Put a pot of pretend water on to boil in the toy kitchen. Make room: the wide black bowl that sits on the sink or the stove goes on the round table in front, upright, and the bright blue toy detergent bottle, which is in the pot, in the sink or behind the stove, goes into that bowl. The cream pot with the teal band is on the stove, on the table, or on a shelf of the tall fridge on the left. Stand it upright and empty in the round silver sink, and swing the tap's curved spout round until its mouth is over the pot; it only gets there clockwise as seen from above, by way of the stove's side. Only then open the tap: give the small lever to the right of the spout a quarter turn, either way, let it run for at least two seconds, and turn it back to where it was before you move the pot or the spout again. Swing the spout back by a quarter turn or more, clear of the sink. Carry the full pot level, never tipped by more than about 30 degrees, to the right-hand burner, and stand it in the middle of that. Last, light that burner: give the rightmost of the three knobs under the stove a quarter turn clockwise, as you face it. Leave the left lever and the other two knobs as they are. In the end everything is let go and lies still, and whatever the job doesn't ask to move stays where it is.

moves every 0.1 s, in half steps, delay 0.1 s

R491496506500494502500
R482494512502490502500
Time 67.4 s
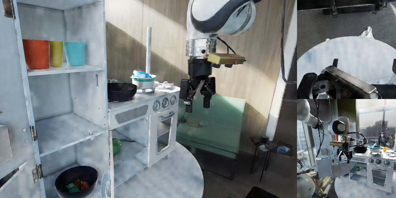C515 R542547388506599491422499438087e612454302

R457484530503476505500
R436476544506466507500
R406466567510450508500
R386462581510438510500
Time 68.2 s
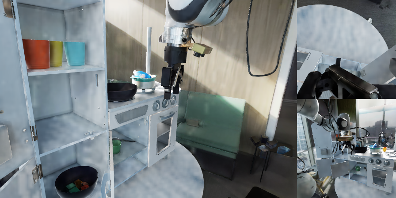C515 R519538402498600502459501409079e603451315

R353452617521410502477
R354450619522408499487
R357452616524410499500
R361452615526414497500
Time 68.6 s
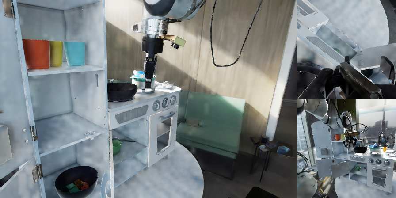C515 R495529418492599511510512401055e589451328

R379458603524426497500
R395462592522436495500
R419470572518452496500
R439476558516464497500
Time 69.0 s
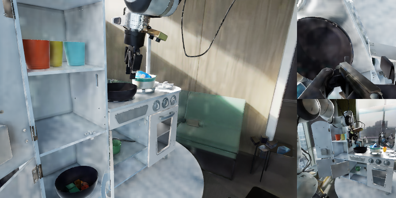C515 R480524430488598517542521412055e579454337

R463484538512478498500
R479488525507486496500
R489490517505492497500
R494492511503496497500
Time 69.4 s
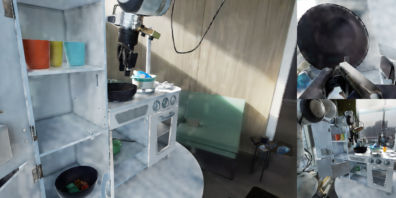C515 R475523433487597519550523416055e575456340

R496494509
R498494509
R499496506
R501498504
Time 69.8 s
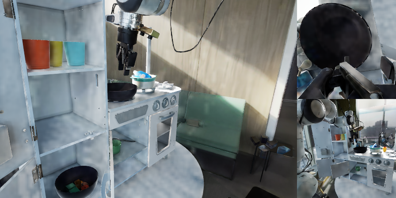C515 R475522434487597520550524417055e574456341

hold
hold
hold
hold
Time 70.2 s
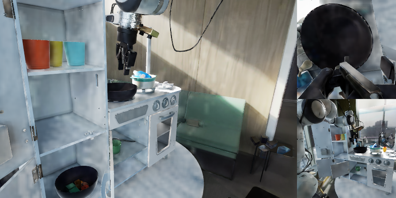C515 R475522435488597520551524417055e574457341

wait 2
R503510497
R507518494
R512542491
R516564490
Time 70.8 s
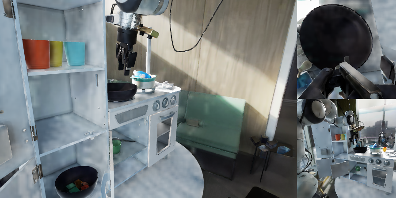C515 R475524434488597520551523417055e573457341

R515582493
R511590496
R508586498505500505500
R503578503505500505500
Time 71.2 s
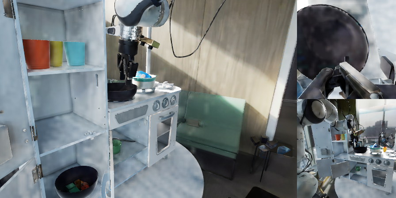C515 R477536434490598519551521417055e573457342

R501562504503500505500
R499552504503500505500
R499536504503500505500
R501526504503500505500
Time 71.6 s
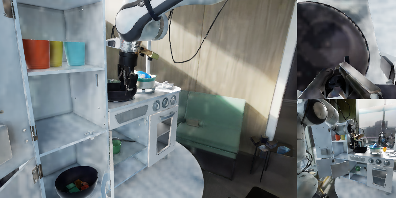C515 R477544434490598519552522417055e572458343

R500516502503500505475
R502508502503500505475
R502506502503500505477
R502504502503500505487
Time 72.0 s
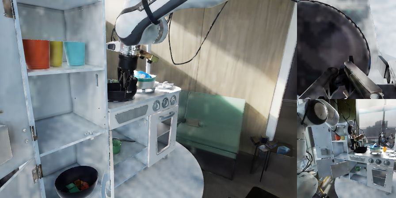C515 R477546434490598519552522417033e571458343

R502504502503500505500
R502504502503500505500
R504504499
R506500499
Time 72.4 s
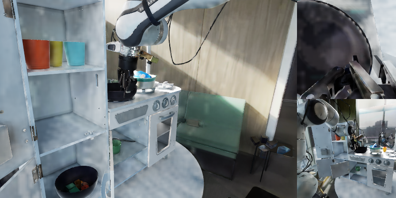C515 R476547435488597520552523418029e572458343

R505496497
R505494495
R503494495
R499498496
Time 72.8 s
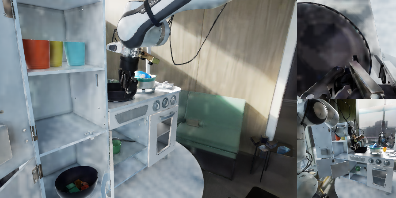C515 R477546435487597521551524418029e572457343

R497500497500500500470
R496502499500500500470
R496502499500500500473
R498502500500502500482
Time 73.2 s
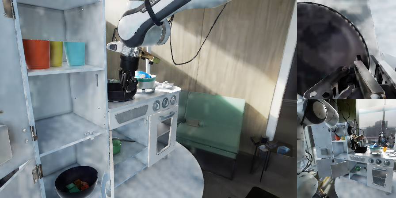C515 R477546434487597521552524418013e573457342

R498502502500502500492
R498502502500502500494
R498502500500502500494
R498502500500502500494
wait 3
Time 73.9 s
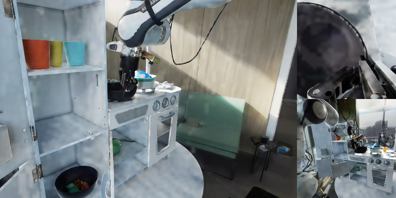C515 R477546434487597521551524418006e573457342

hold
R500492502
R500482502
R507458503
R511434504
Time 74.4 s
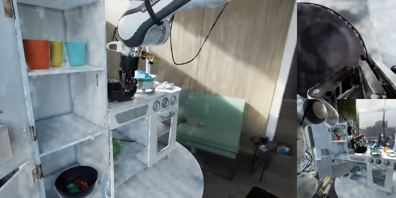C515 R477546434487597521551525417006e573457342

R515428503
R518430500
R516450497
R511468496
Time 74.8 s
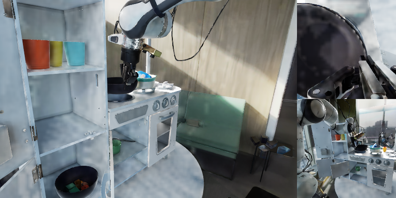C515 R478538435486597522550526417006e575456341

R509480496
R507484496
R507484496
R505484497
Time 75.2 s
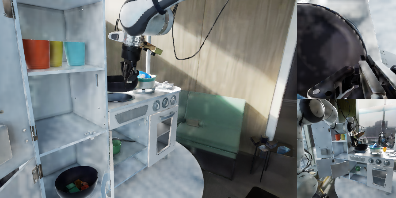C515 R478537435487597522549526417006e575456340

R504484499
R504488499
R502494500
hold
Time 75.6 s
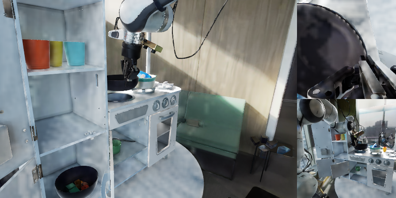C515 R479535435487597521551524417006e575456340

hold
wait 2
R509498492
R517494484500504500494
R538484465500510502494
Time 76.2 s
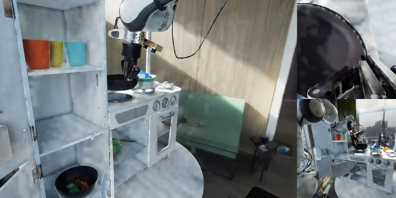C515 R479535434488597521551524417006e577455339

R558474447500518502494
R589470420500528502494
R614468400500536500494
R632484388502544502494
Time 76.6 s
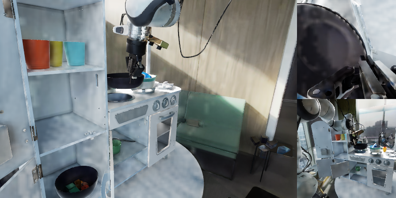C515 R488530428489597521542523412006e584453333

R641502384504550501494
R641540394504556501494
R638570407504560501494
R622608431505564503494
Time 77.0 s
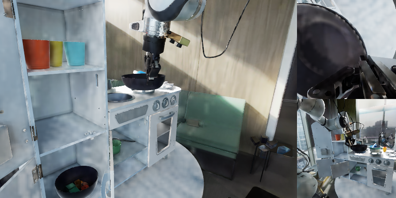C515 R504531414495597522522523405006e597451321

R603632456507564505494
R580654481509562504494
R563666499509560504494
R544670513507556505494
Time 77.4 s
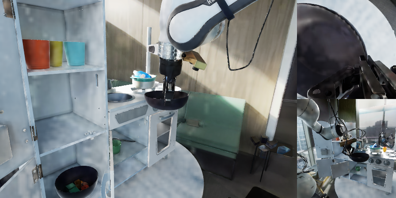C515 R520549408503597523492523403006e602451315

R528674527507554505494
R514678538505552505494
R503682544505550505494
R494684548503548505494
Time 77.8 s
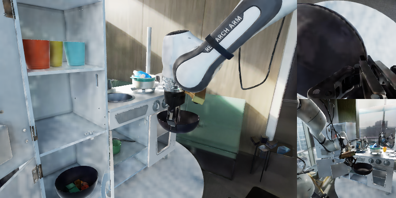C515 R527574411510597524466526410006e593451323

R488686552501546506494
R480684558501546506494
R473684563501546506494
R472686569501546506494
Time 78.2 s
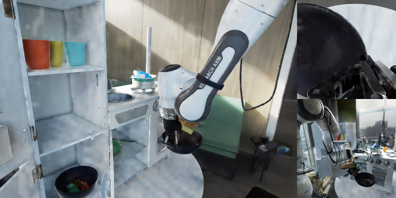C515 R529599416515596522446527420006e579456344

R471688574501546506494
R471688574503544503494
R468686572505542503494
R467674564505536503494
